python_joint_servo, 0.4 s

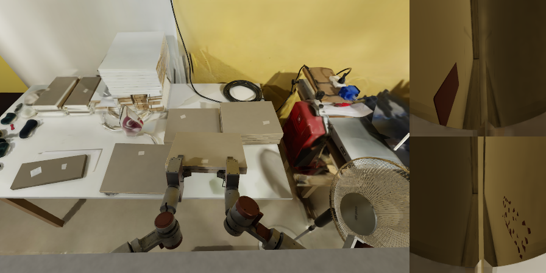R joints 114 -91 -144 -84 -45 65 -21, 509 -103 210, 94 -8 -34, 34 -2 94, 38. L joints -82 -96 146 -86 78 53 10, 525 109 208, 94 -7 -33, -33 1 -94, 38. Torso joints 359. Base. Head 0 50. Camera 58 3 925, 65 0 -76, -2 -100 -1
right.servo_j([1.987, -1.587, -2.512, -1.464, -0.778, 1.131, -0.366])
right.gripper.move(0.038)
left.servo_j([-1.428, -1.670, 2.541, -1.508, 1.367, 0.922, 0.174])
left.gripper.move(0.038)
torso.move(0.359)
base.move(0.000, 0.000, 0.000)
head.move(0.000, 0.872)

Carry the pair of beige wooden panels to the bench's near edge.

right.servo_j([1.986, -1.566, -2.516, -1.464, -0.770, 1.111, -0.353])
right.gripper.move(0.000)
left.servo_j([-1.431, -1.687, 2.542, -1.472, 1.392, 0.930, 0.146])
left.gripper.move(0.000)
head.move(0.000, 0.870)
